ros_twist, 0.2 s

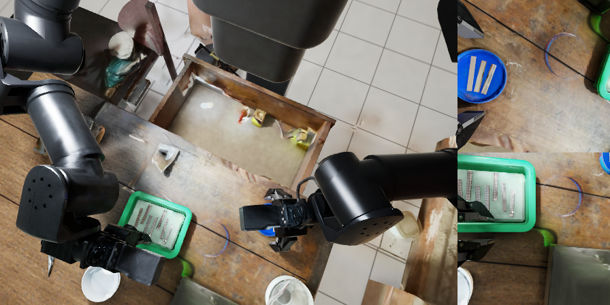R 456 -70 39, -3 22 -98, 99 13 0, 28. L 266 179 8, 14 -26 -96, -88 -48 0, 101. Camera 340 100 691, -27 -13 -96, -43 90 0

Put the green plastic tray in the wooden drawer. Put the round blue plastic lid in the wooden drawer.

right_twist: {linear: {x: -0.002, y: 0.001, z: -0.001}, angular: {x: 0.02, y: -0.01, z: 0.00}}
right_gripper: {position: 0.000}
left_twist: {linear: {x: 0.000, y: 0.002, z: 0.001}, angular: {x: -0.01, y: 0.00, z: 0.00}}
left_gripper: {position: 0.060}
